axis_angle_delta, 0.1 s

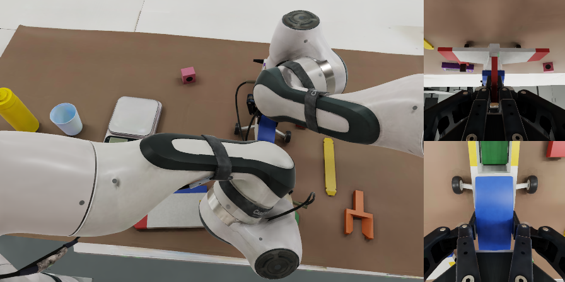R 488 -118 128, 0 1 -100, -9 -100 -1, 46. L 348 -107 154, 81 -4 -59, 5 100 1, 9. Camera -4 8 856, 49 3 -87, 9 -100 2

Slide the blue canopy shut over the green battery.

right position: -0.1 -0.1 0.3; rotation: -0.99 -0.17 -0.01 0.5; gripper: 0.6
left position: 0.0 0.0 0.0; rotation: 0.53 -0.84 -0.06 0.2; gripper: 0.0
